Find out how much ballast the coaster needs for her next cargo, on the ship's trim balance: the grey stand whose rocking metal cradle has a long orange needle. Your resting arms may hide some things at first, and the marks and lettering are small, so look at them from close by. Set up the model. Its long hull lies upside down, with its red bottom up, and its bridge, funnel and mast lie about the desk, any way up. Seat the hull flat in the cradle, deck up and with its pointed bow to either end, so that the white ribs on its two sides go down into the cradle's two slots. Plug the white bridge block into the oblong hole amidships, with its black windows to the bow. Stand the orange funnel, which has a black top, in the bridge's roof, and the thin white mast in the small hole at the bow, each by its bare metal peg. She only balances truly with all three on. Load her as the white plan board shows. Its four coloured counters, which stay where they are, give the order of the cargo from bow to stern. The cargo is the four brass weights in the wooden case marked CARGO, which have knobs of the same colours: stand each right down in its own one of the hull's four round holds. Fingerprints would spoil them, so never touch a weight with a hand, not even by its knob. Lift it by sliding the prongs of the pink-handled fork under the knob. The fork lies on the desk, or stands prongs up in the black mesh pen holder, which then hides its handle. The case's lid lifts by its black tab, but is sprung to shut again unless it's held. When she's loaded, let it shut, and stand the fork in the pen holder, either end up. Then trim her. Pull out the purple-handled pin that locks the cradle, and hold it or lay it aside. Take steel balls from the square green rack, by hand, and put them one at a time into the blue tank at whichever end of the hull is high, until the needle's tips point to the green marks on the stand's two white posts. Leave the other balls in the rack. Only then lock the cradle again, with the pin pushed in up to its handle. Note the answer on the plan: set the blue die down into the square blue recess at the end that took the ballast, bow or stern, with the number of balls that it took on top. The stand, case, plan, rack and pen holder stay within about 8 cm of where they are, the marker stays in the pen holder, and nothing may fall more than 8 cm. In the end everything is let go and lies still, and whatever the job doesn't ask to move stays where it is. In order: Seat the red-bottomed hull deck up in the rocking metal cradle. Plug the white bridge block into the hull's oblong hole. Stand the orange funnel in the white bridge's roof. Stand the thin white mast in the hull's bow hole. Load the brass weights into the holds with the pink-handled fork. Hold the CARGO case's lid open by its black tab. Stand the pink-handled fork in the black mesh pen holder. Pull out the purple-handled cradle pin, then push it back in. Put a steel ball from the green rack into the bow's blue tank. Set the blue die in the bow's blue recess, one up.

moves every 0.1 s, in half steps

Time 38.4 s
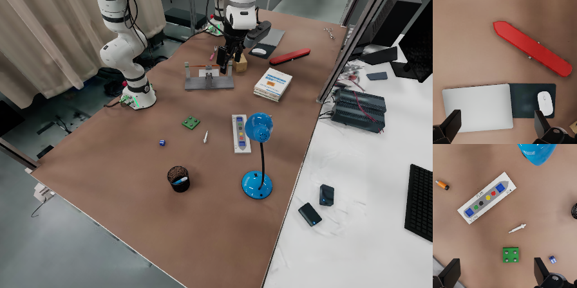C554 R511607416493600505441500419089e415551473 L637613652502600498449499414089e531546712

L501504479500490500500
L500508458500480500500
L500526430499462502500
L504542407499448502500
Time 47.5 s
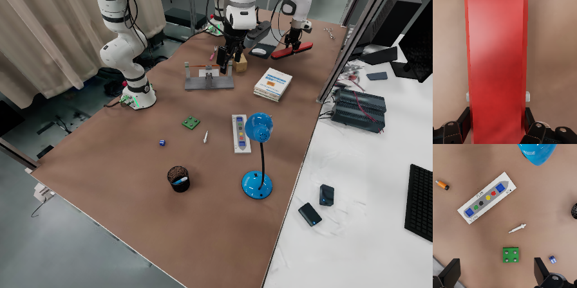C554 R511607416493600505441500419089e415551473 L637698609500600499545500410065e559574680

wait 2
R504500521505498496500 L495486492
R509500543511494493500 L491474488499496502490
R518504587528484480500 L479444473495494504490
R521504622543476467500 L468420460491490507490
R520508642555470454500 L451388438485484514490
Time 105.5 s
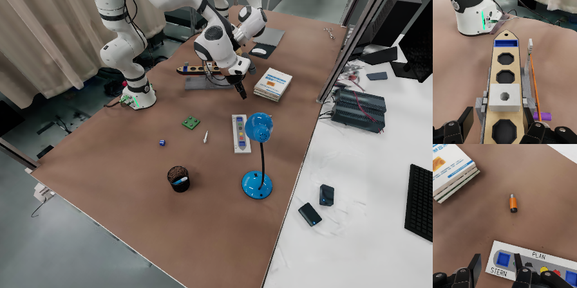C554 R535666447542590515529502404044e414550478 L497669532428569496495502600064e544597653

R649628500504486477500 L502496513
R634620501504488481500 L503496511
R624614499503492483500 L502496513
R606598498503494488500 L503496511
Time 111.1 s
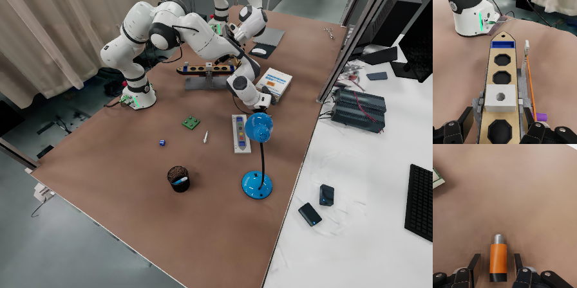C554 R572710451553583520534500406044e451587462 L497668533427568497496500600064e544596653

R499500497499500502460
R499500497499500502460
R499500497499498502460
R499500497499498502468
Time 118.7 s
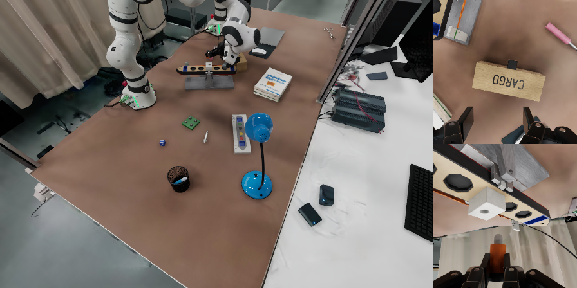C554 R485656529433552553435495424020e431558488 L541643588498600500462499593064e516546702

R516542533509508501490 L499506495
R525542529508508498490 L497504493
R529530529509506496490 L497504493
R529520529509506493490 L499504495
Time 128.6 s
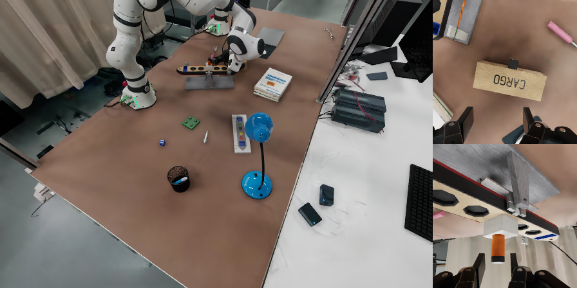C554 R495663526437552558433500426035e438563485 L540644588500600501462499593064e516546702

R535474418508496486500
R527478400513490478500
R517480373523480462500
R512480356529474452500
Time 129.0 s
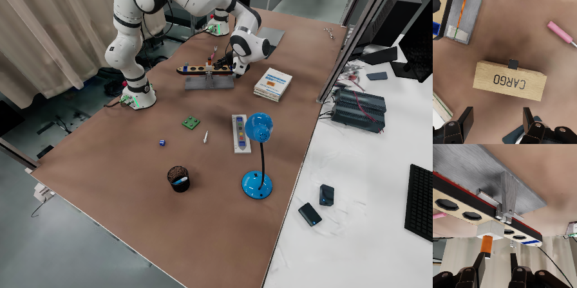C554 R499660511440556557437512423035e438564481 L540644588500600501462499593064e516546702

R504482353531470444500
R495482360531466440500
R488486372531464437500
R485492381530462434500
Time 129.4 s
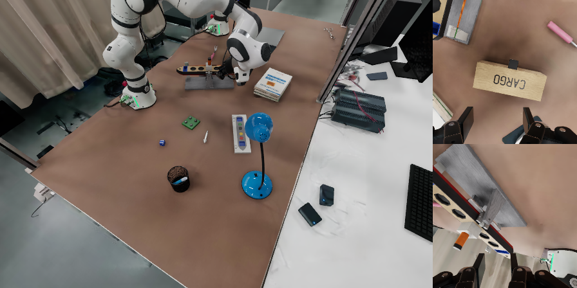C554 R499658488447562558456538419035e434562475 L540644588500600501462499593064e516546702

R481500391527460432500
R479508394525460431500
R476514400522460432500
R475518401520460431500
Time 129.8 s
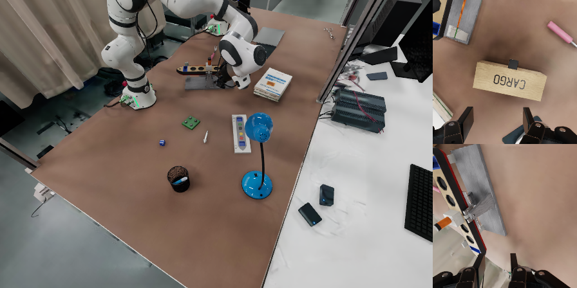C554 R498658471456569558487558420035e429559471 L540644588500600501462499593064e516546702

R475522406518458431500
R474524407516456430500
R473526409513456431500
R472528411512454433500
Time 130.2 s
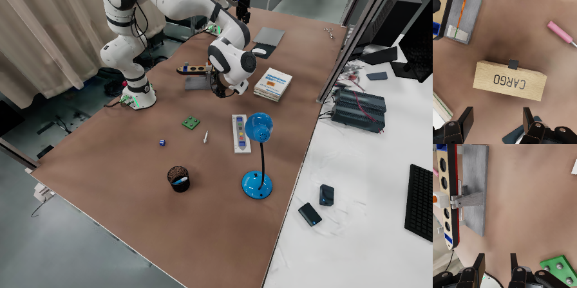C554 R495662456467576557522565427035e424557468 L540644588500600501462499593064e516546702

R471530413509454433500
R471534413507454434500
R472538414507454434500
R471540415504452435500
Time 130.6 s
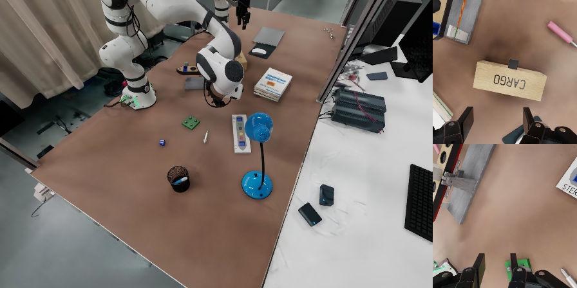C554 R492666443477580556551559437035e421556466 L540644588500600501462499593064e516546702

R473544416501452436500
R475546417500454437500
R476552418500454437500
R478558419499454439500
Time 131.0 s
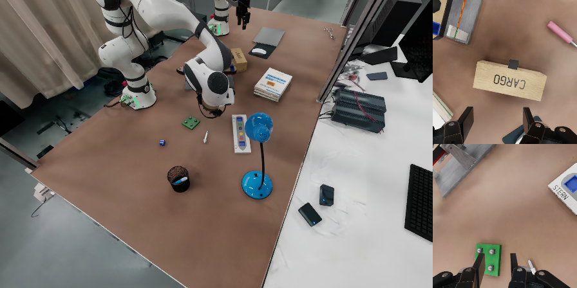C554 R487673428488584553581539456035e418556462 L540644588500600501462499593064e516546702

R483570420497456438500
R488580418496456440500
R491586425497462447500
R494588431496466451500
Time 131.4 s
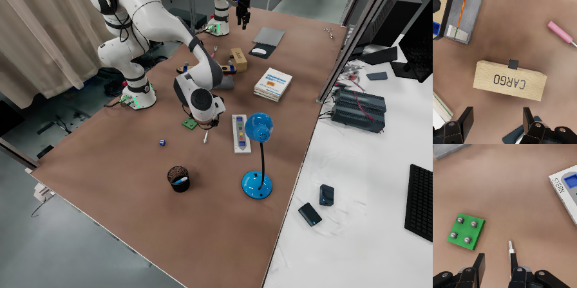C554 R483684415498586551595517474035e418559457 L540644588500600501462499593064e516546702

R500578446497474461500
R505568456496480467500
R511548469496488475500
R518534478496492479500
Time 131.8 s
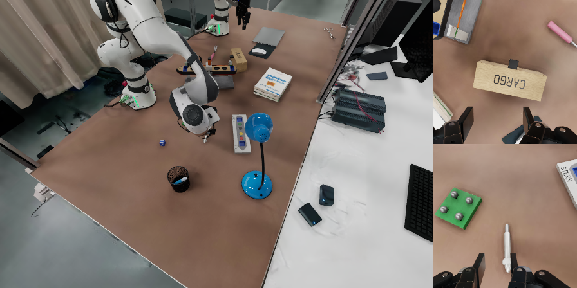C554 R481694409502586550598507484035e420562452 L540644588500600501462499593064e516546702

R519518483498496485500
R521508489497498486500
R519504492498498487500
R517502494498500487500
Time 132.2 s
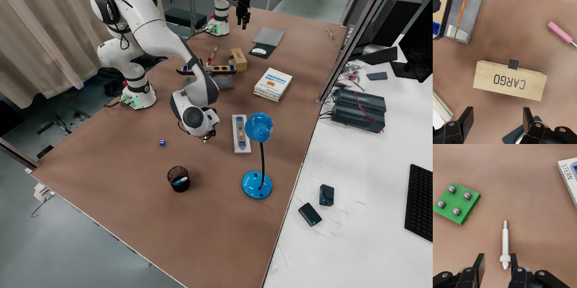C554 R481695408503587550599506485035e420563451 L540644588500600501462499593064e516546702

R515504495498500487500
R515504495498500487500
R515504495498500487500
R515504495498500487500
R515504495498500487500
R515504495497500489500
R515504495497500489500
R515504495497500489500
R515504495497500489500
R515504495497500489500
R516518505497502489500
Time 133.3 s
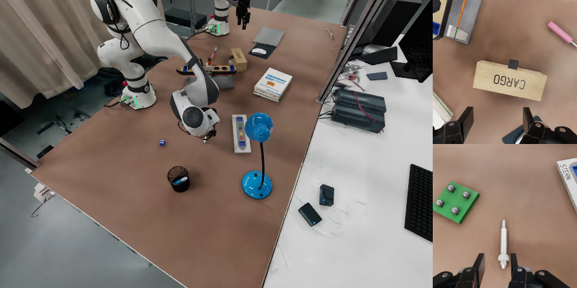C554 R482695408503587550599504486035e420563451 L540644588500600501462499593064e516546702

R511534516499502490500
R504550528501502494500
R501560538
R500556535
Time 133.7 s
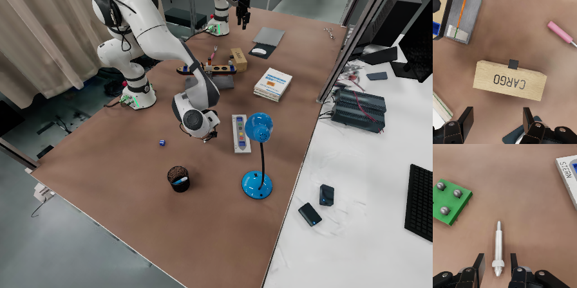C554 R483701411506587550599502485035e422565449 L540644588500600501462499593064e516546702

R499548532
R501538526
R500532523
R501528522
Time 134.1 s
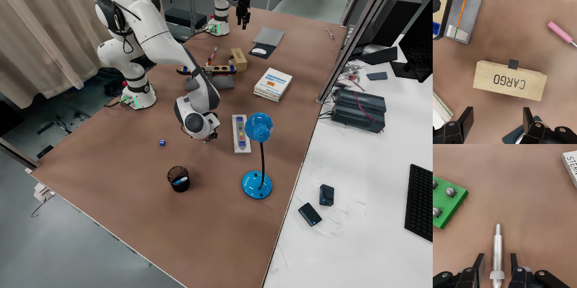C554 R484707414506586550599502485035e423567448 L540644588500600501462499593064e516546702

R499526521e492500493
R500518516e490498494
R498510511
R492504505
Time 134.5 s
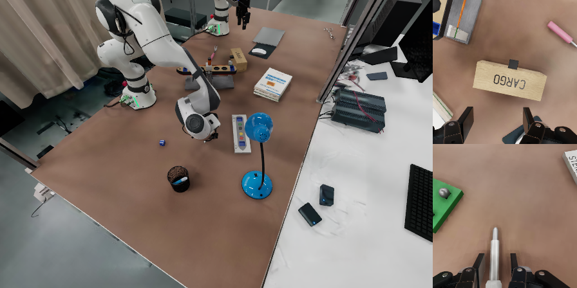C554 R485710416507586551599501485035e423568447 L540644588500600501462499593064e516546702

R492500502
R492500502
R493500503
R492500505
R493500503
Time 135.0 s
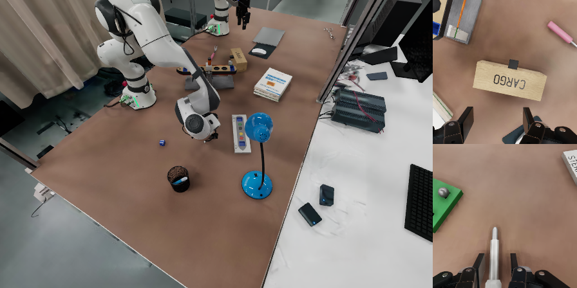C554 R485710416508586550599500485035e423568447 L540644588500600501462499593064e516546702

R491500504
R492500502
R491500504
R492500502
R491500504
R492500502
R492500502
R492498502
R492498502
R492498502
R492498502
R492498502
R492498502
R492498502
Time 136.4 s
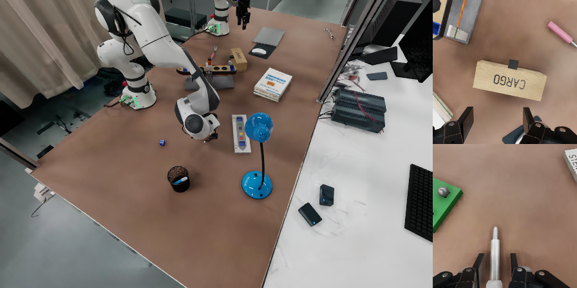C554 R485711416508586550599500484035e423568446 L540644588500600501462499593064e516546702

R493496503
R495496501
R497496501
hold
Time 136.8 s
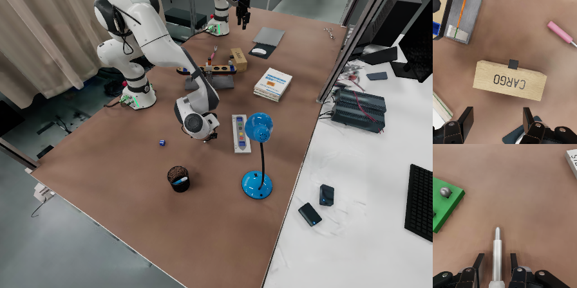C554 R484710416507586550599500485035e422567447 L540644588500600501462499593064e516546702

hold
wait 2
R500498500500500500465
R499498502500500500465
R499500502500500500469
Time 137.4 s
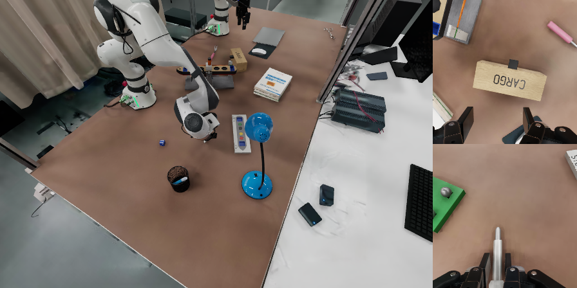C554 R484710416507586550599500485022e422567447 L540644588500600501462499593064e516546702

R499500502500500500478
R500500500500500500487
R500500500500500500490
R500500500500500500490
R500500500500500500490
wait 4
R500480500
R500460500
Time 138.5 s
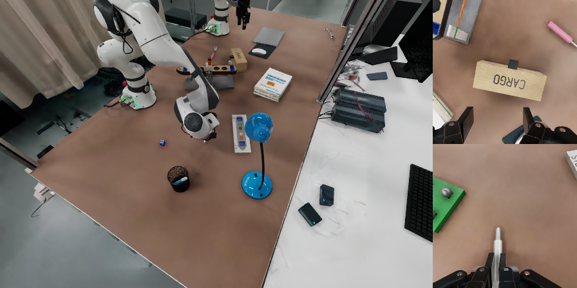C554 R484710416507587550599500485011e422567447 L540644588500600501462499593064e516546702

R500440500
R498426503
R495432509
R492442509
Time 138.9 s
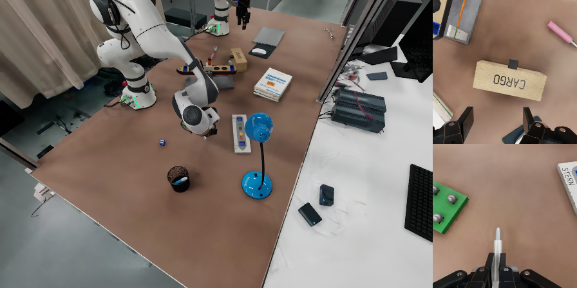C554 R485701415509587548599498486011e419563451 L540644588500600501462499593064e516546702

R492464509504502505490
R492480509504502505490
R494492510506504506490
R494496510506504506490
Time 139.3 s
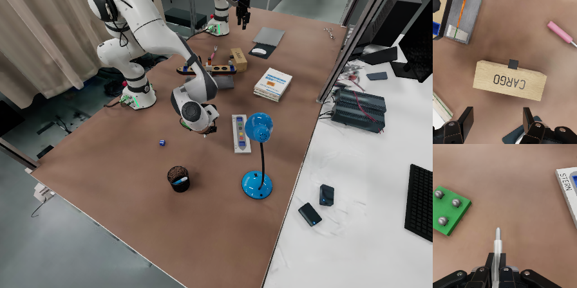C554 R484698416509588548599497487011e418561452 L540644588500600501462499593064e516546702

R495496509506504506490
R496494507506504506490
R497494505506504506490
R499494506504504505490
R499494506504504505490
R499494506504504505490
R499494506504504505490
R499494506504504505490
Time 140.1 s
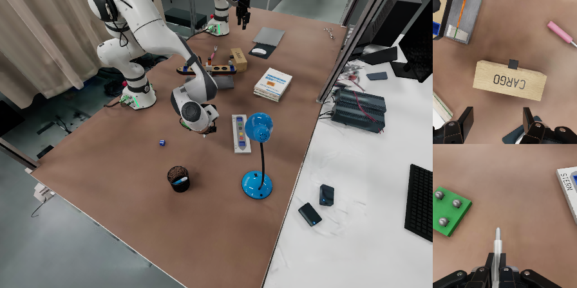C554 R484698416509587548599498486011e418561452 L540644588500600501462499593064e516546702

R499494506504502505490
R498494503
R500496500
R501496498
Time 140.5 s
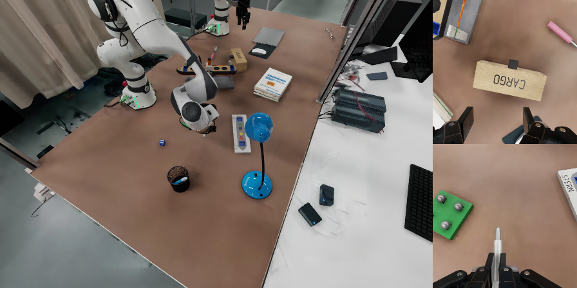C554 R483698417508587549599500485011e418561452 L540644588500600501462499593064e516546702

R503498499
R504498498
R504498498
R504498498
R504498498
R504498498
R504498498
R504498498
hold
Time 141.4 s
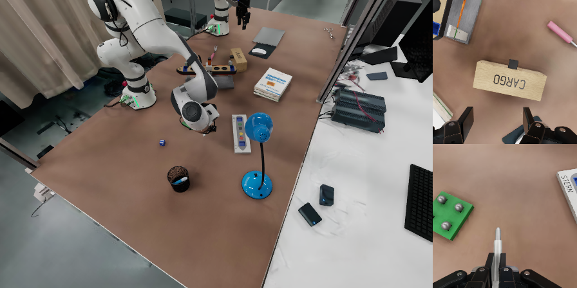C554 R484697417507587549599500485011e418561452 L540644588500600501462499593064e516546702

hold
hold
R498490508501502503490
R494478518501504505490
R485452537503510511490
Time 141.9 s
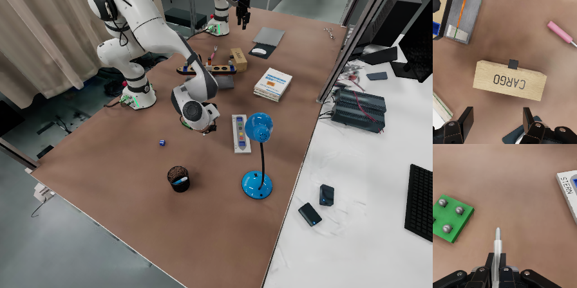C554 R484696418507586550599502484011e417560454 L540644588500600501462499593064e516546702

R478428557501516517490
R465406582501524526490
R453392602500532535490
R446392614499538541490
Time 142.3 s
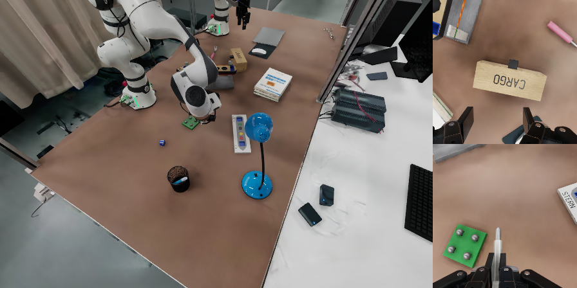C554 R481683428500585552595517472011e413554462 L540644588500600501462499593064e516546702

R442400617499542544490
R441414614497544547490
R444426609497544547490
R446438605494544550490
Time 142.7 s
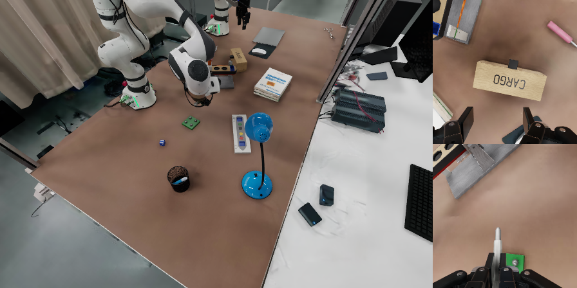C554 R475670443491584553582536456011e405548473 L540644588500600501462499593064e516546702

R452446604494544550490
R453452602491546550490
R455456603490546552490
R454462601487546553490
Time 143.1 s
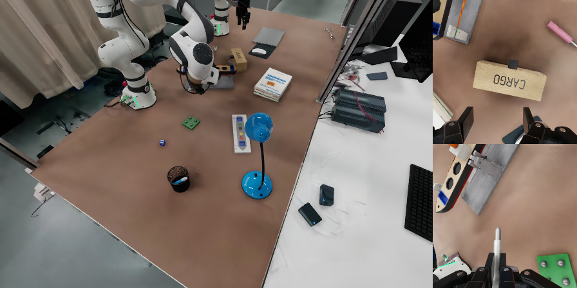C554 R468660460479581554553556437011e398545483 L540644588500600501462499593064e516546702

R454464601487546553490
R455470599484544554490
R457472600484544554490
R458478601482544554490
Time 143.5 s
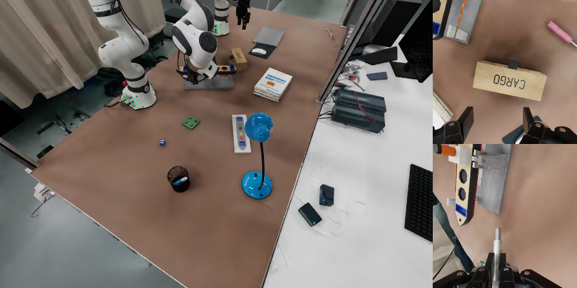C554 R462654474467577554520562424011e394544489 L540644588500600501462499593064e516546702

R459480604482546554490
R462484607480546553490
R463486613480546553490
R464492616480546553490
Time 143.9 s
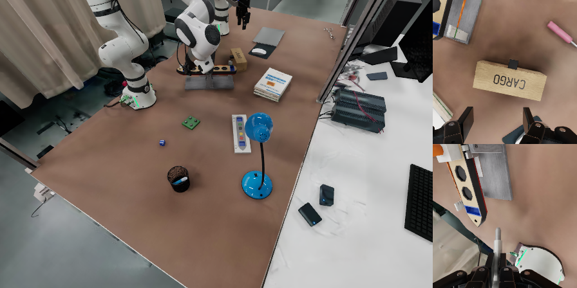C554 R456651489456572554486553417011e391544493 L540644588500600501462499593064e516546702

R463496617477544554490
R461502621477544554490
R460508623474544555490
R458516629473542554490
